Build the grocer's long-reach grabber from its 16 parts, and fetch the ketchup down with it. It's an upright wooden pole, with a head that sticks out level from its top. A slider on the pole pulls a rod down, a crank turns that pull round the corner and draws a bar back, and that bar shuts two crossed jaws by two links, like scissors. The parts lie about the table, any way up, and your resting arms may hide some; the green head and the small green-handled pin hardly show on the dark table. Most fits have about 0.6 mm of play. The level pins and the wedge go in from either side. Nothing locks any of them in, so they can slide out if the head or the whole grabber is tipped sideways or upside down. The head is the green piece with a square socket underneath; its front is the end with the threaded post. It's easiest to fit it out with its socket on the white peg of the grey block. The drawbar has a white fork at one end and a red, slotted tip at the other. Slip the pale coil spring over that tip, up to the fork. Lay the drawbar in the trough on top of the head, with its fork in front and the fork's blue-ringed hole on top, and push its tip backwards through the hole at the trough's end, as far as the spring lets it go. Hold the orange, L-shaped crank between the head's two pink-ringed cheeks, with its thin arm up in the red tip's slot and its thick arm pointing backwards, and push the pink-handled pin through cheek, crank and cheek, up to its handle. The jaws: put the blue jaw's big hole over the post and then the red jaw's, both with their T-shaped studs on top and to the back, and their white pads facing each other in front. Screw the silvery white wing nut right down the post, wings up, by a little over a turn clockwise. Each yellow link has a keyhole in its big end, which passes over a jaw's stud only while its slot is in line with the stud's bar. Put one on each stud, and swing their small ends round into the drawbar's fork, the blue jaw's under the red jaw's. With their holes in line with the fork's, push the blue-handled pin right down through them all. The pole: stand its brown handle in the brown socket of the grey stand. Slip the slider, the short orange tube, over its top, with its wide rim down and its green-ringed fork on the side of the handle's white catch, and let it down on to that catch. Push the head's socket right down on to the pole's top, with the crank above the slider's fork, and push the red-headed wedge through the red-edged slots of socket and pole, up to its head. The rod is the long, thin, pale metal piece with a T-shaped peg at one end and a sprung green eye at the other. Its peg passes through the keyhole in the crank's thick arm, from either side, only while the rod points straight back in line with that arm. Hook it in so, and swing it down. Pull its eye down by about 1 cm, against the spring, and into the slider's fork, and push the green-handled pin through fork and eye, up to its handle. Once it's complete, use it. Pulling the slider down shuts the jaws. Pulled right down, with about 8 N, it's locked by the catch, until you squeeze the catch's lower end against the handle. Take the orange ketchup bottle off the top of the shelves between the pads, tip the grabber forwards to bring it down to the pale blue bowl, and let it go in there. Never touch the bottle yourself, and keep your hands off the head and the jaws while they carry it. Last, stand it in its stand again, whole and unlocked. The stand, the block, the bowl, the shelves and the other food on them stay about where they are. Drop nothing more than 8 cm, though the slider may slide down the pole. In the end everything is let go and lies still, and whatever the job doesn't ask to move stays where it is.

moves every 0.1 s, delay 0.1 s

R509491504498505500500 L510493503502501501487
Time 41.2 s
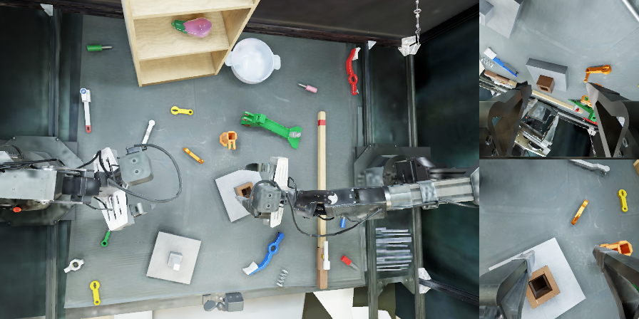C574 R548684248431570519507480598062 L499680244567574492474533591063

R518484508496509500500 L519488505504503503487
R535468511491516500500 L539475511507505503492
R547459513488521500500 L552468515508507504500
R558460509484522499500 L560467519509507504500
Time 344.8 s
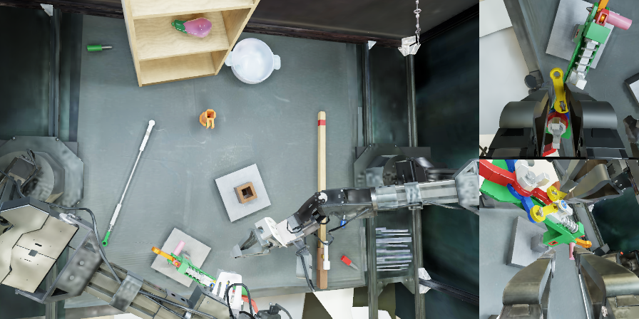C574 R542673208422533447445422531018 L528676188496600498528503596011

L506495501499514498490
L506495500499506497490
L506495500499503498490
L506495500499503498490
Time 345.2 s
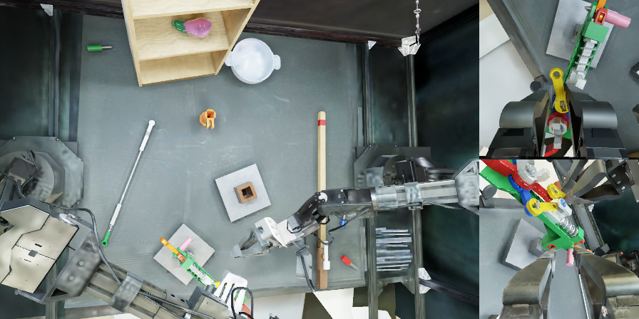C574 R542673208422533447445422531018 L528676188495600498543504590011

L506496500499502498490
L506496500499502497490
L506496500499502497490
L506495500499502497490
L506495500499502497490
L506495500499502497490
L507495500499502497490
L506495500498502497490
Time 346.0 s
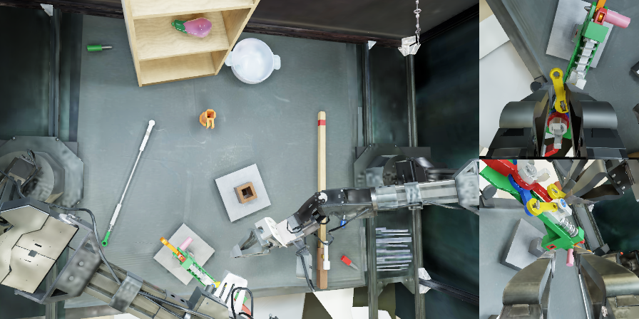C574 R542673208422533447445422531018 L528676189495600498544504590011

L506496500
L506495500
L505496500
L505495500
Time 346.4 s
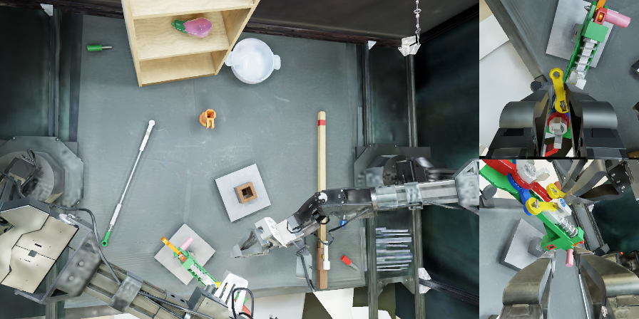C574 R542673208422533447445422531018 L528676188496600498545504589011

L505495500
L505495500
L506495501
L505496500
L504496500
L504496500
L504495500
L504496500
L504496501
L503496501
L503496501
L503496501
L503496501
L503496501
L503496501
L503496501
L503496501
L502496501
L501497501
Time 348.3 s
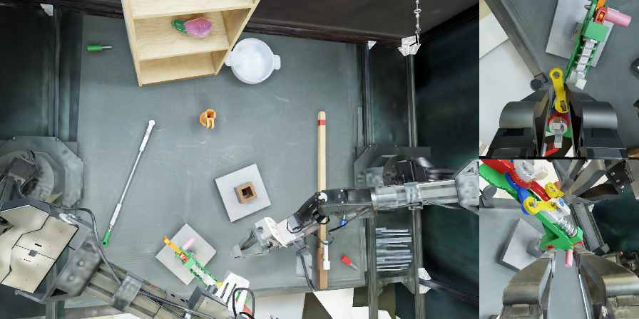C574 R542673208422533447445422531018 L529676188497600497546504589011

L501497500
L502497501
L501497501
L501497501
L501497501
L502497500500495500490
L501496498500491500490
L501497496500483500490
L499499494500479500490
L497503494501476501490
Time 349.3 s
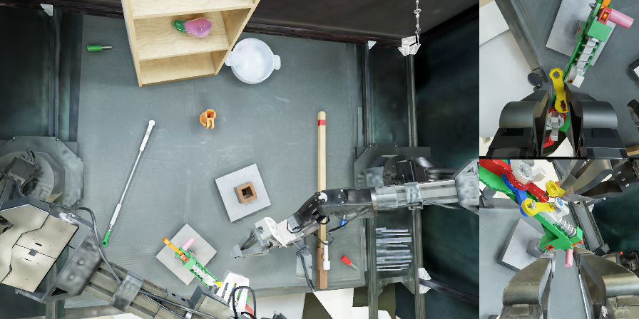C574 R542673208422533447445422531018 L530675188499600496534504594011

L496504494501476502490
L495505494502476502490
L495504492501477502490
L495505492501477502490
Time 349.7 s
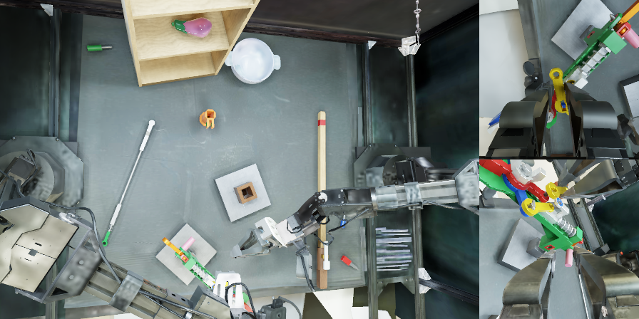C574 R542673208422533447445422531018 L531675187501600496504504600011

L495506491501476503490
L495506491501476503490
L495507490502477503490
L494508490502477503490
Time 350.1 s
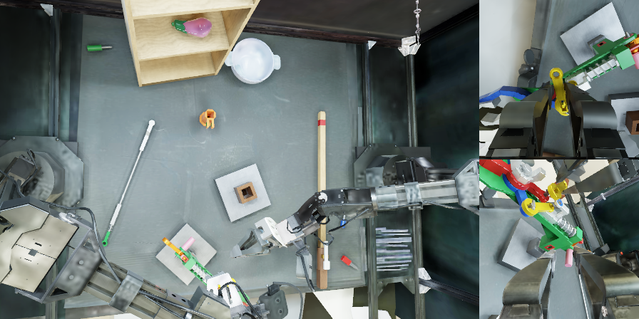C574 R542673208422533447445422531018 L532674186502600495473505596011

L495509491502477503490
L495511491502477504490
L495511492502477504490
L495511492503477504490
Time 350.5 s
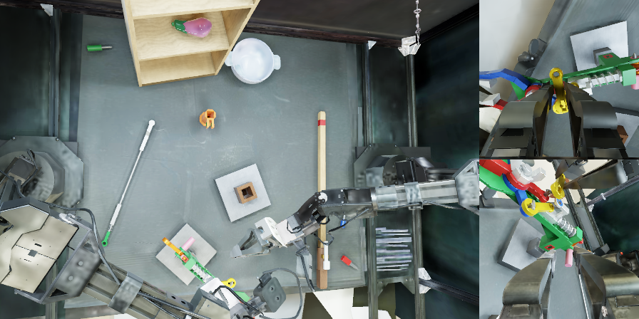C574 R542673208422533447445422531018 L532673185504600495445506584011

L495512492503477504490
L495512492503478504490
L495512493502478504490
L495513494503477504490
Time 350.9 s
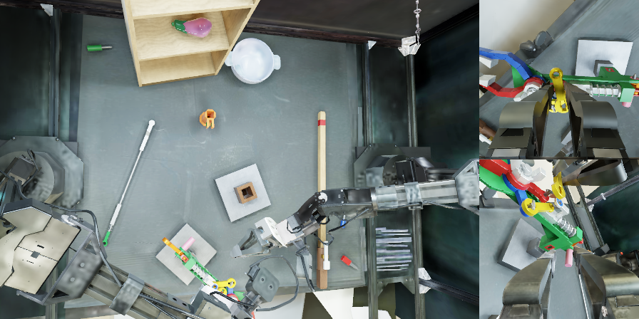C574 R542673208422533447445422531018 L533673184505600496426506566011

L495512494503477504490
L495513494503478504490
L495513494502478505490
L494513495502488504490
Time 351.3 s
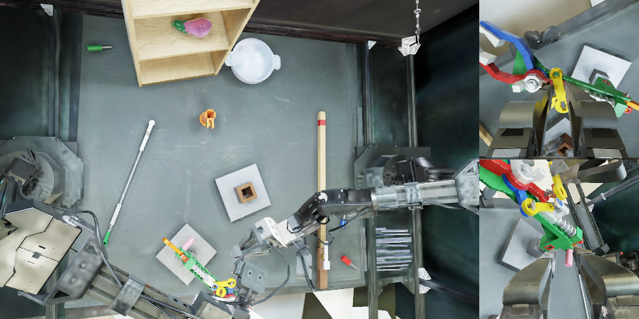C574 R542673208422533447445422531018 L534673184506600497408507538011

L493513496503497504490
L491513497503509504490
L489513498503517504490
L488513498503517504490
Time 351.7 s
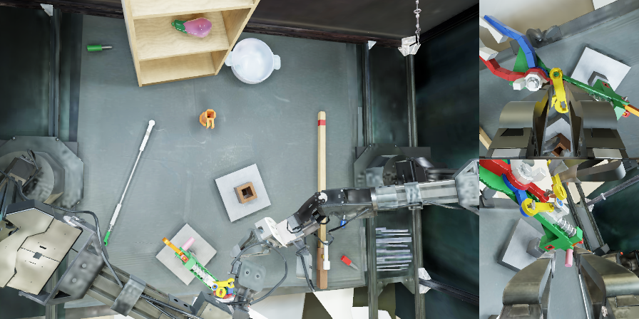C574 R542673208422533447445422531018 L534673184506600497407507536011

L487513497503514505490
L488512498503508505490
L489511497502503505490
L489511497502501504490
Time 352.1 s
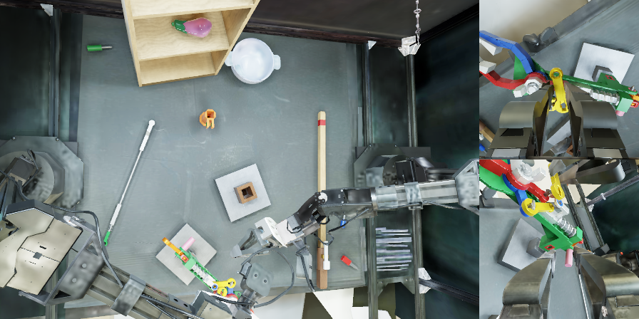C574 R542673208422533447445422531018 L534673184506600497415507552011

L489511497502501504490
L490511498503501504490
L490510498503500504490
L490510498503500504490
